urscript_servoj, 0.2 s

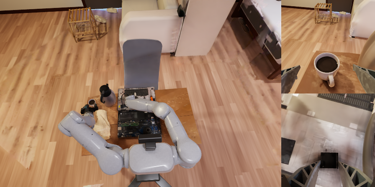R joints -10 -102 -34 -46 150 26 -40, 513 130 21, 34 9 -94, 27 -96 0, 26. L joints 151 44 -79 -96 -146 -42 0, 490 475 119, 84 19 -50, 23 -97 2, 82. Camera -90 40 1285, 50 -1 -87, -6 -100 -2
servoj([-0.1738, -1.7851, -0.5922, -0.8034, 2.6136, 0.4588, -0.7010]) # right
rq_move(174) # right
servoj([2.6291, 0.7690, -1.3778, -1.6789, -2.5466, -0.7387, 0.0058]) # left
rq_move(3) # left

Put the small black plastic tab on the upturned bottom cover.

servoj([-0.1829, -1.7861, -0.5886, -0.7907, 2.6123, 0.4596, -0.7037]) # right
rq_move(119) # right
rq_move(0) # left
